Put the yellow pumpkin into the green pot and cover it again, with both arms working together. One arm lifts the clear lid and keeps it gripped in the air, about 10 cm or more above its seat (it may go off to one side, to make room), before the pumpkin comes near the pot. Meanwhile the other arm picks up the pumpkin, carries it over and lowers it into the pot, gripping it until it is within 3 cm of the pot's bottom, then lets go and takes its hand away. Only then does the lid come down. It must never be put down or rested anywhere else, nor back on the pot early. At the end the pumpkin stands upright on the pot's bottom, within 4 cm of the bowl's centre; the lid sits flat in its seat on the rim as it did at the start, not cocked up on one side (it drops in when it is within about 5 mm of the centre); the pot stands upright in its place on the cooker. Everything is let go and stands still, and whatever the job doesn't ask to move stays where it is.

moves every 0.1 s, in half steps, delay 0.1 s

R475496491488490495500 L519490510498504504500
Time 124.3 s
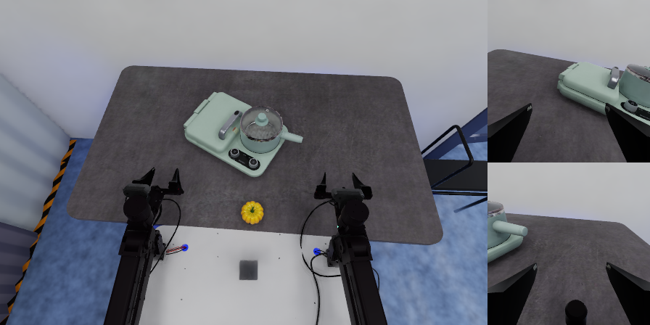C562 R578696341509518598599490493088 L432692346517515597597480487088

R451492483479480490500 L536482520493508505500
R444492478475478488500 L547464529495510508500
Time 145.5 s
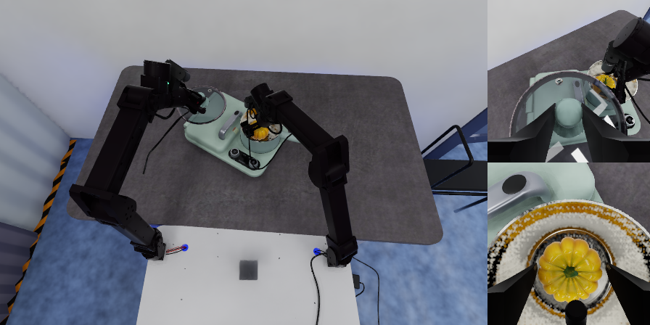C562 R513707394484594530588499548087 L466655390549564559576500436030

R505426492508502505500
R503414494512502505500
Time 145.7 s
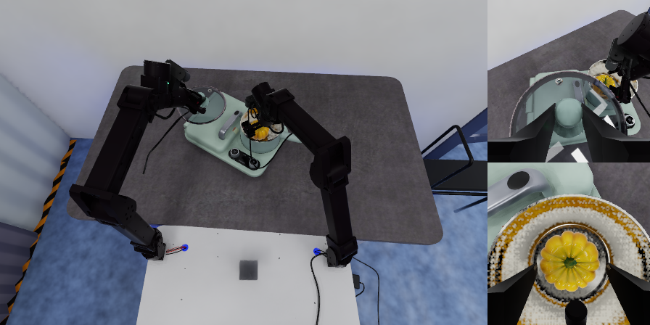C562 R514703393484594530588499548087 L466655390549564559576500436030

R503428494512502505500
R512438483510500505500
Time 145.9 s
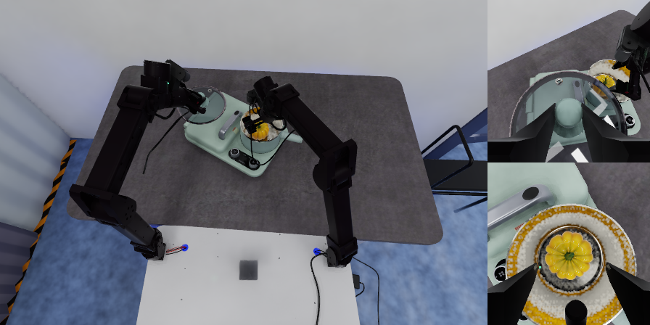C562 R515695392482593533588499548087 L466655390549564559576500436030

R519440474508500505500
R521440470508500503500
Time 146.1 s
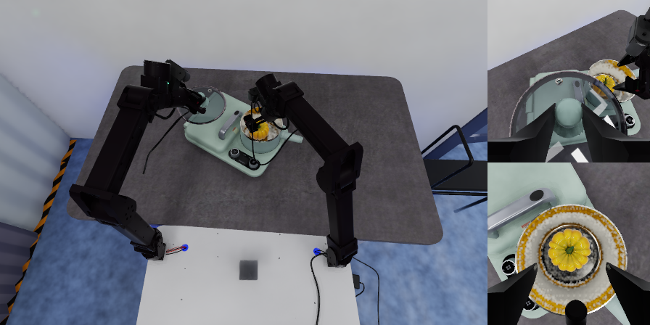C562 R516690389482592535588500548087 L466655390549564559576500436030

R528460461508500503500 L522500502
R537480449 L546500506
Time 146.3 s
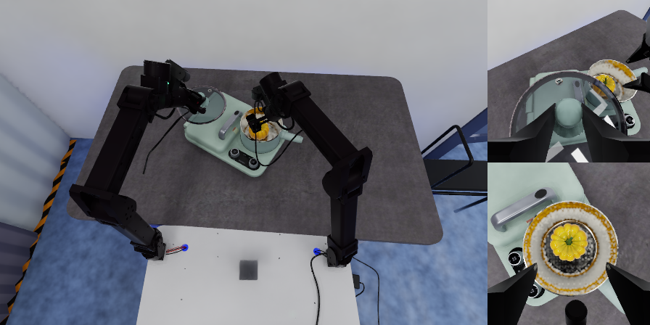C562 R519684384481591536588499548087 L466655390549564559577500436030

R539484452 L557500510
R537482455508502505500 L563498512
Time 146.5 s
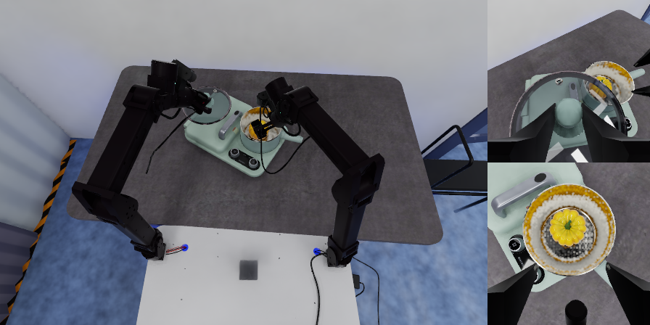C562 R523684379482592535588499548087 L471655390550565558576500435030

R535484453508500505500 L565496512
R535486453506500503500 L569496513
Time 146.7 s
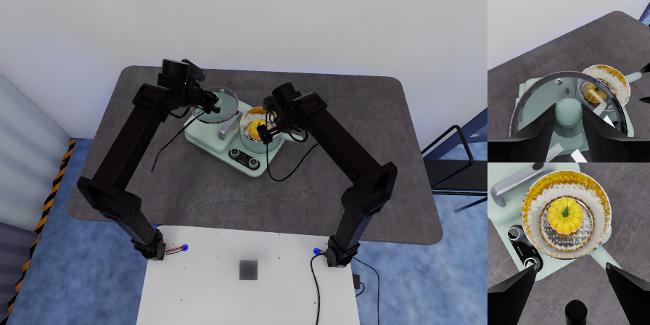C562 R527683373481592536588499548087 L478655390550565558576500435030

R537486453506500503500 L571498513
R537486451506500503500 L569500515
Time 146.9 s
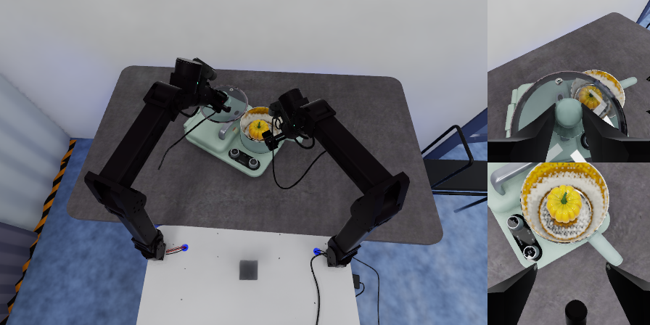C562 R532683366482592536588499548087 L487655391550565558575500434030

R537486449506500505500 L569500515
R537486449506500505500 L567500515
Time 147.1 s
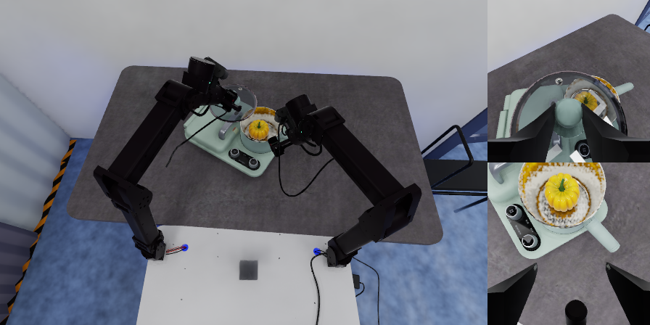C562 R535682362481591536588499548087 L492655392550564558575500434030

R539488448506500503500 L569502513
R537488447 L567504511
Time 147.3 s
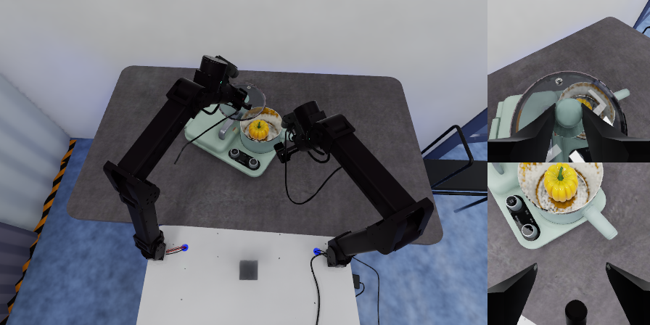C562 R539681356481591536588499547087 L500654393551564558575500434030

R535488451 L563520510
R533490455 L557536512
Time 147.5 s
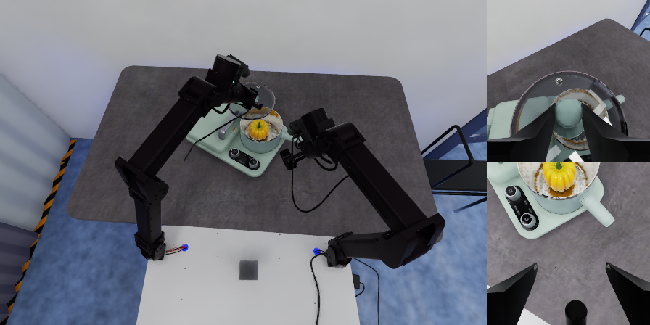C562 R544681349481591537588499547087 L508655393551564558575500434030

R526490462 L547538513
R512492483 L531550513
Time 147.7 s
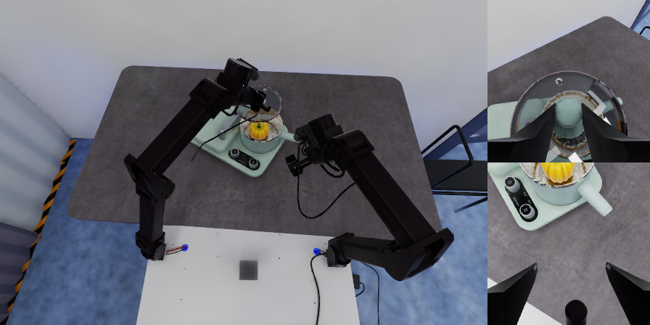C562 R547680344481591537588499547087 L514661393550566556575500434030

R502492500 L515560512
R497494508 L505554511
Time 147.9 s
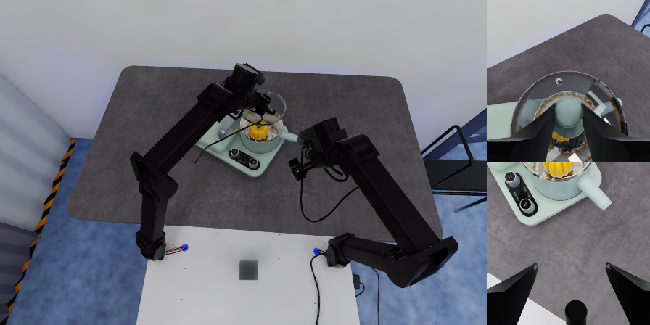C562 R548680343481591537588499548087 L516667394550566556575499434030

R497494508 L501550508
R497492508 L501542508
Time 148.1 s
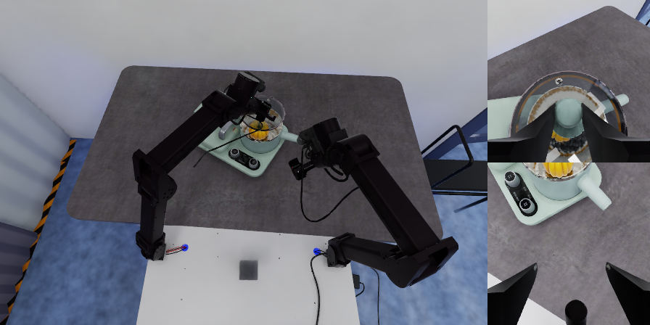C562 R548680343481591537588499548087 L516673394549566556575500434030

R495492508 L499542508
R497492508 L499536508
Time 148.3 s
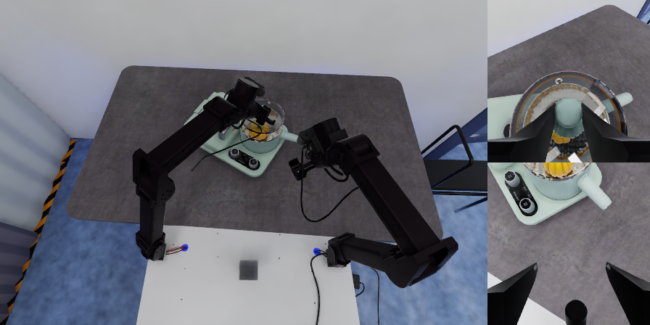C562 R548680343481591537588499548087 L516678394550566557576499434030

R497494506 L499526508
R498496504 L499510508
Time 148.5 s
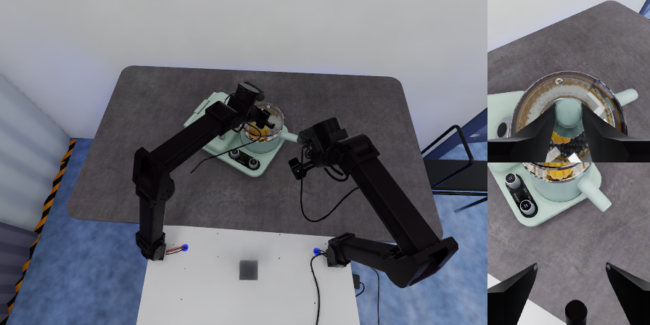C562 R548680344480591538588499548087 L516681394550566557576500434030

R498496502 L497508506
L497510506
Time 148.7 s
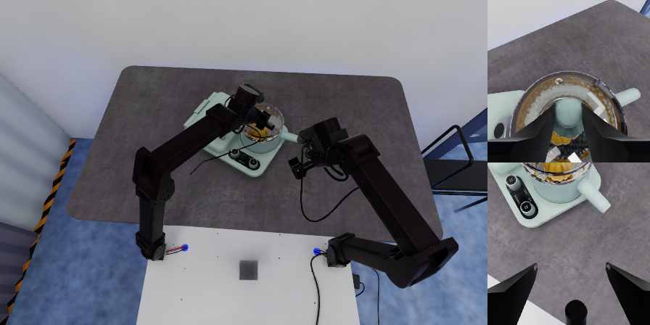C562 R547679344480590538588499548087 L516682394550565557576500434030

L497514506
L497508506
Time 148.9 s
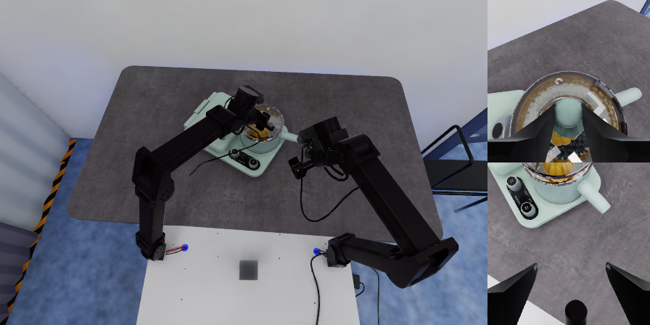C562 R547679344480590538588499548087 L516684394550565557576500434030

L497508506
L497510506
